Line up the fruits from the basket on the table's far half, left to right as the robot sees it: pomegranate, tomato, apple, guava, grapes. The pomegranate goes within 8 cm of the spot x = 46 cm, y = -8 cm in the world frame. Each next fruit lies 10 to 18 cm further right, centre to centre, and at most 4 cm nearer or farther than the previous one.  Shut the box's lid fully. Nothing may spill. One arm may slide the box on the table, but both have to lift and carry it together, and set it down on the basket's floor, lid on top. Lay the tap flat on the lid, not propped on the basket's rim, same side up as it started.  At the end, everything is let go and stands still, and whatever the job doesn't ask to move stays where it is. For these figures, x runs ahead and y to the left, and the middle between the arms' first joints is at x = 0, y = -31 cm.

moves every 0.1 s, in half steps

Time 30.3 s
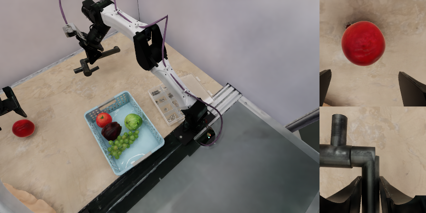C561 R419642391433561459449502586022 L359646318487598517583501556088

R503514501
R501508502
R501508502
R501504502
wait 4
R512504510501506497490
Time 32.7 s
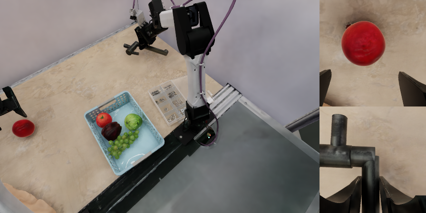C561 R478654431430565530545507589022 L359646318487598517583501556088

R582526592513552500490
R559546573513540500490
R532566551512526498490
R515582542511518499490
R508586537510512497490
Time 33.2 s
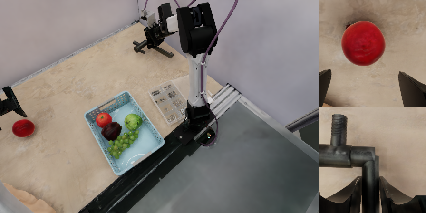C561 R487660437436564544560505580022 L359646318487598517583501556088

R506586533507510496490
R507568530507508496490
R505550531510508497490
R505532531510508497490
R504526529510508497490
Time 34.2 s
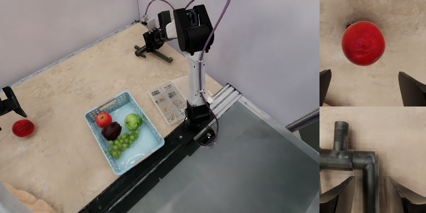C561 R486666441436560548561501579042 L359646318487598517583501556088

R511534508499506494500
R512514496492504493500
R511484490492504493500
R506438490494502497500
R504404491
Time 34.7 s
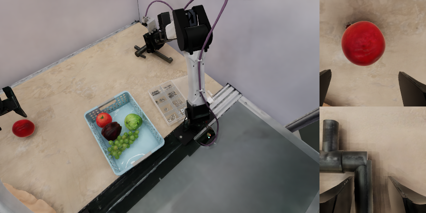C561 R487668442439563549563501578044 L359646318487598517583501556088

R502370483496496497500
R499342476501492497500
R490350430499476489500
R485374386495460482500
R478412338490442473500
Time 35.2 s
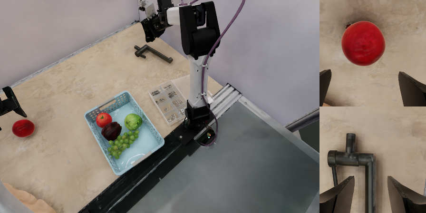C561 R486646437439564546558498581044 L359646318487598517583501556088

R468438311486430469500
R468456298485424467510
R474468292485422467510
R481478288485422467516
R486488286485422467509
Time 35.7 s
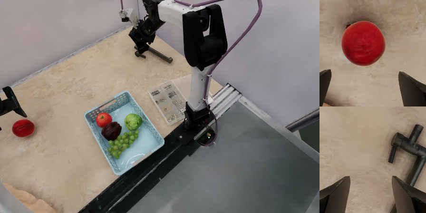C561 R477638407438577517519494598058 L359646318487598517583501556088

R492498283484422465515
R499506284482424462509
R504506290484426461515
R511506293486426460509
R515504297487428459515
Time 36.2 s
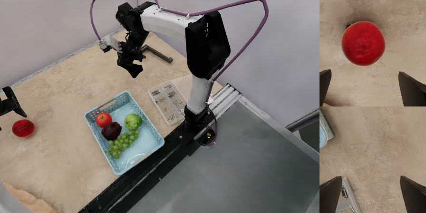C561 R469638372452587487472499596079 L359646318487598517583501556088

R520504302487430457509
R523506307487432457508
R526506312488432456500
R524508331490436460500
R519512348490442460500
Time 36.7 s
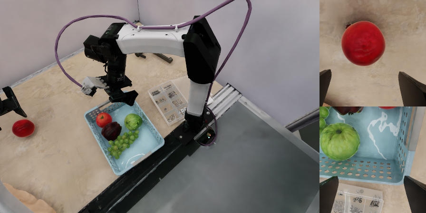C561 R464641336480593468434512574087 L359646318487598517583501556088

R524510390493456465500
R528504424494470471500
R534494462496484480500
R536486483496492484500
R534484491497496486500
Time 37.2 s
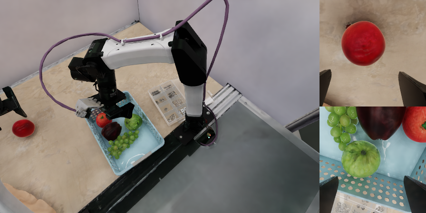C561 R463643325493593464424518563087 L359646318487598517583501556088

R534486491498496488500
R532486492498496488500
R532488492498496488500
R529488491498496488500
R526490493497496490500
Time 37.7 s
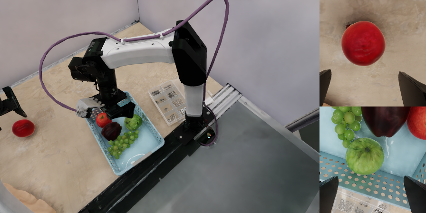C561 R464642325496593464425520563087 L359646318487598517583501556088

R521492493498496492500
R516496496499496494500
R507498496
hold
hold
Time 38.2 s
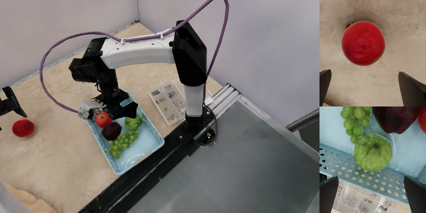C561 R467641324500593464424524561087 L359646318487598517583501556088

R496500502
R496500502
R496500502
hold
R501506502499502503500
R504514503499504503500
R511532503501508502500
R522552504501510502500
R527572499501510502500
R521580498502510504500
R510582497502508508500
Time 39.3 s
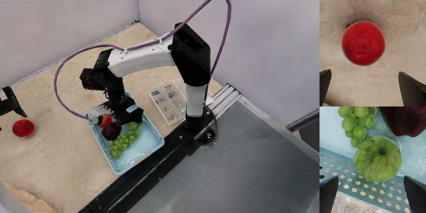C561 R472653323502593463425526561087 L359646318487598517583501556088

R504582495502508508500
R500574496502508508500
R499564494502508508500
R497550495501506506500
R502540495502506504500
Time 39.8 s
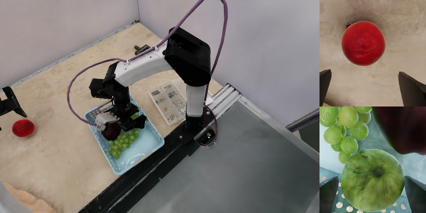C561 R473664322498593464425523563087 L359646318487598517583501556088

R501528497
R505522497
R510518497
R512518496500504496500
R514516497500504496468
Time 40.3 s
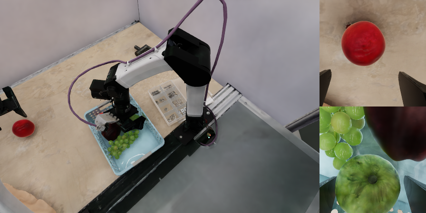C561 R472665322496593464426521563083 L359646318487598517583501556088

R514514497500504496468
R508508498500502496477
R506506499501502497486
R506506499501500497486
R506506499499500498486
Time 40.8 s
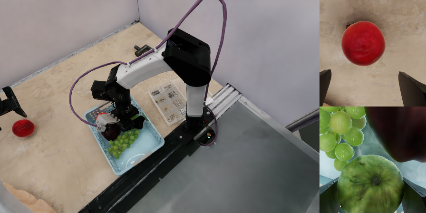C561 R473666322496593464427521565070 L359646318487598517583501556088

R503490501
R502476504
R494436510
R483396516
R474360520
R474346523
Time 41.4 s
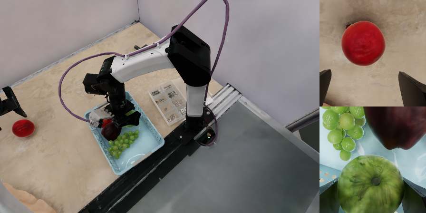C561 R468655323495593465427521565070 L359646318487598517583501556088

R493370522
R509400518
R520438512499498494490
R516460509
R509472509
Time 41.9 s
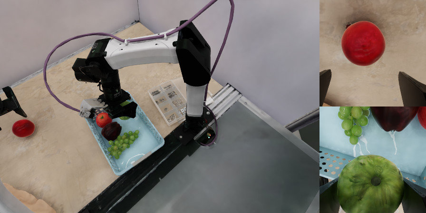C561 R468643324498593464428523565070 L359646318487598517583501556088

R501474511
R495474512
R492476511501498506490
R494478510501498506490
R497486506
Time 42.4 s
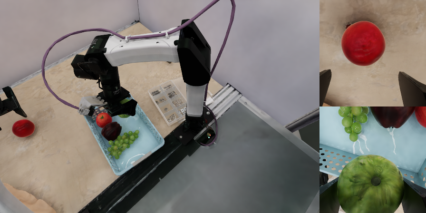C561 R468640325497593465427522565070 L359646318487598517583501556088

R501494502
R500496500
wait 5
R492498511498508501490
R484498522498516501490
R464496553500538500490
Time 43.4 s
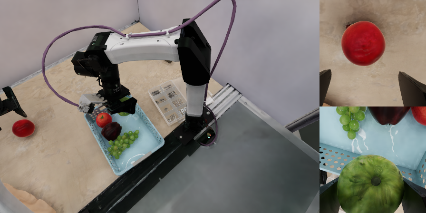C561 R467639328495593465428521567070 L359646318487598517583501556088

R448500577500558500490
R431508602498578496490
R425518614496590493490
R415520622495596494490
R411518624495600496490
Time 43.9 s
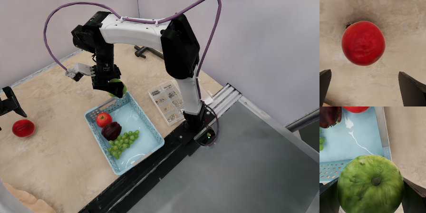C561 R456637349479594472467520592070 L359646318487598517583501556088

R411522619495596496490
R415528617495594496490
R422548605495580496490
R430568595495568496490
R441594581495548496490
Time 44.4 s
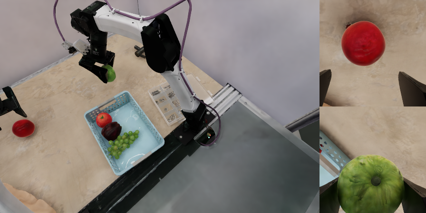C561 R442642369469594484514521597070 L359646318487598517583501556088

R445610572496532497490
R449620563499518498490
R454622558501512502490
R462608543502508504490
R470594529503506505490
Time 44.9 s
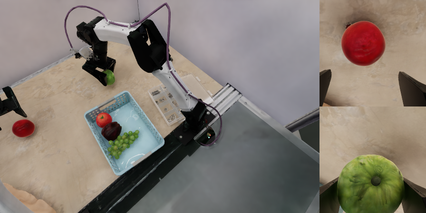C561 R436660379470594485523522595070 L359646318487598517583501556088

R480572517503504505490 L513494502501498502500
R490562507 L527486504502498504500
R493550504 L567470508506496508500
R495542503 L601448517509494513500
R496536502499504498519 L635440528516492521500
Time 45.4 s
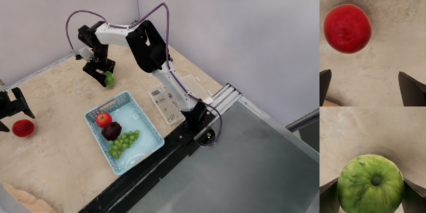C561 R434664380467594487522521595071 L370644317486598516583503556088

R500534500498504496519 L648440537520488526500
R502536499497504495516 L652466535520484526492
R502536499495504496500 L644484533519480524492
R503524501495504496500 L638498534518476525490
R504510503495504496500 L635500533518474526495
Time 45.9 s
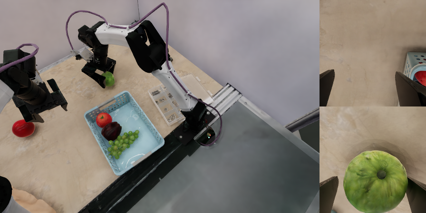C561 R434665380467594487523521595088 L405638322475594524582508556078

R505476509496504497500 L638500534520472526493
R505438518 L641500532521472527495
R506410524 L632506528520472526500
R509404522 L623518528518472525500
R518434509493500490500 L584524526514474522500
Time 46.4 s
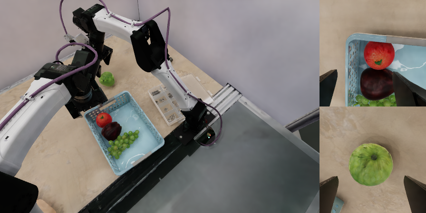C561 R432648386462592492524519595088 L437638327464587532578509562072

R525466496490498485500 L550528519508476520500
R530504484487496484500 L510518511504480516500
R528520481487498484500 L487506509503484514500
R523522483489498488500 L481502510502488512500
R513516491494498492500 L481504508501492511500
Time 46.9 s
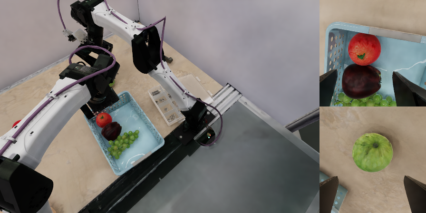C561 R434644385466594489525520595088 L443640328458585532573510568072

R507516496495498496500 L484506508499494512500
R504514498 L484508508499496512500
R502514499 L486508507498496510500
R502514499 L490508503498498505500
R502514499 L494502501
